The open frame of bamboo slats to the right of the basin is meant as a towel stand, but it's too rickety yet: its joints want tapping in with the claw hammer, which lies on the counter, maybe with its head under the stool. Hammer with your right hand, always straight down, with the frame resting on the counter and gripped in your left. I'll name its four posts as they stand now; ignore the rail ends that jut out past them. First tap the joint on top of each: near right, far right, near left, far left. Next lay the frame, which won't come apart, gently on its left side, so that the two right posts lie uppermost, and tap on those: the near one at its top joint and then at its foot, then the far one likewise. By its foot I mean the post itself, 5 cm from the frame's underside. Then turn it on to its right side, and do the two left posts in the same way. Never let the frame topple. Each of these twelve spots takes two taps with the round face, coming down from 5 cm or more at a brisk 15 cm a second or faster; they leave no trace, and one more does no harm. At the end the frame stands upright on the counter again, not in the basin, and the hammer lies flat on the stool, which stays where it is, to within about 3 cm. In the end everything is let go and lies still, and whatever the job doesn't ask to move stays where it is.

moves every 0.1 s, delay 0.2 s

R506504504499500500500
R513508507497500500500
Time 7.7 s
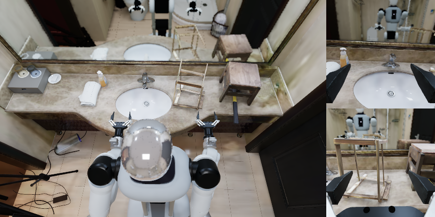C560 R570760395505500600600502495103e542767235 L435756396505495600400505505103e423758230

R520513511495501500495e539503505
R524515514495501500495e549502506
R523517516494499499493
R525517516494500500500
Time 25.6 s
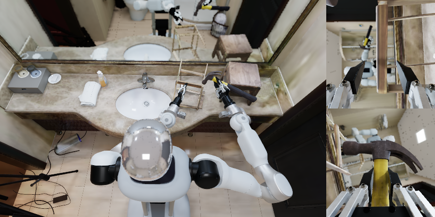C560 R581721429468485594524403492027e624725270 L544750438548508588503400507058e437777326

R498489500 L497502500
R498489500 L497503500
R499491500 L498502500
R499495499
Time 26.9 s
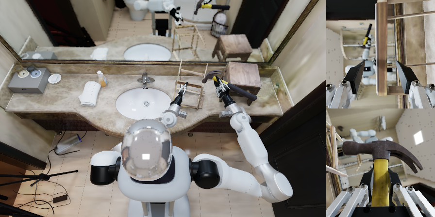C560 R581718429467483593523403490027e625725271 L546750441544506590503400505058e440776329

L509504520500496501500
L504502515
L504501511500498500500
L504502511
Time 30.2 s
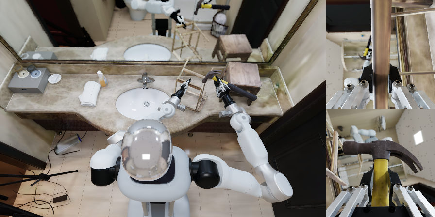C560 R581718429467483593523403490027e625725271 L552749449558506582504400504021e434768342

L500503500
L500506500
L500510500
L501512499
L501512499e496498502
L501510498e495497504
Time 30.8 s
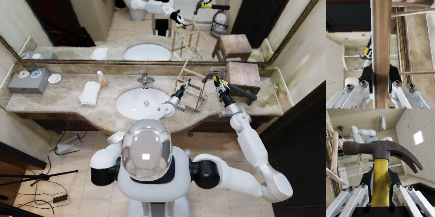C560 R581718429467483593523403490027e625725271 L552751450557505582504400504021e433768342

L500507499
L499507500
L499507500
L499507500
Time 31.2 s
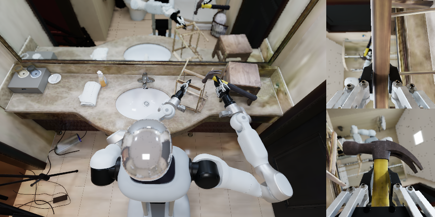C560 R581718429467483593523403490027e625725271 L552751449558505582504400503021e433767342

L499507500
L499507500
L499506500
L500506500
L500505500
L500505500
L500505500
R499500503 L500504500
R499500505 L500504500
R498515505497500494490 L500504500
R497530504495501489490 L500504500
R496537503494501488490 L500504500
R494538503493500486490 L500504500
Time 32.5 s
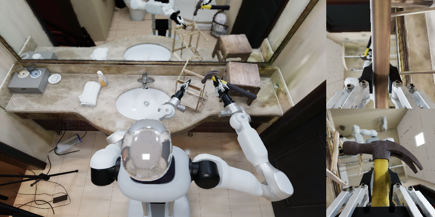C560 R579723430466487593516402492027e626723273 L552751449558505582504400503021e433767342

R493538504492500483490 L500504500
R500507501498500497490 L500504500
R505480498504500511490 L500504500
R511461497507501518490 L500504500
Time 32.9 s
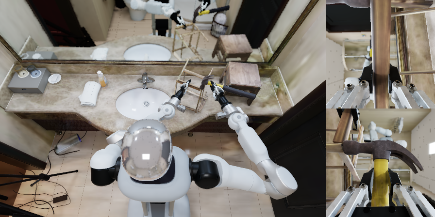C560 R577733431465499594501400499027e627720274 L552751449558505582504400503021e433767342

R511451497508501518490e491524493 L500504500
R504483499503500505490e495512497 L500504500
R497520502497500492490 L500504500
R496537503494500488490 L500504500
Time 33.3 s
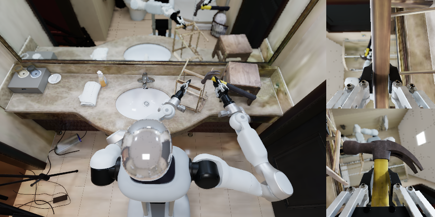C560 R580720430467484593520403491027e625724272 L552751449558505582504400503021e433767342

R495537503493500486490 L500504500
R494538504492501483490 L500504500
R499508501498500497490 L500504500
R504480498504499512490 L500504500
